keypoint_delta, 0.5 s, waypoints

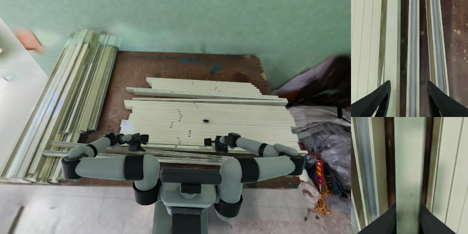R 268 1119 461, -14 99 0, 5 0 100, 18. L -186 1066 453, 58 81 -3, -6 0 -100, 43. Camera 1185, 0 85 53, 100 0 0

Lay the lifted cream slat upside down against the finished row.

R505512503500501517499500482 L499502499500500504500500495
